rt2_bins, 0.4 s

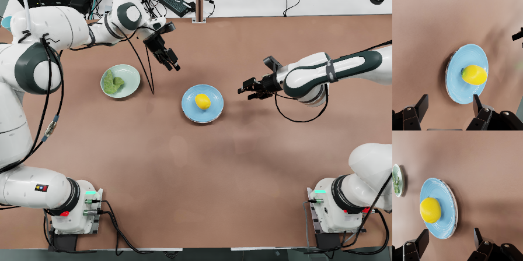R 425 -182 120, 7 69 -72, -5 -72 -69, 71. L 547 127 147, -40 -52 -76, -50 -57 65, 70. Camera -108 19 1021, 38 1 -93, -1 -100 -2

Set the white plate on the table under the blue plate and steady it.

0 128 128 128 128 128 128 54 128 128 128 128 128 128 53
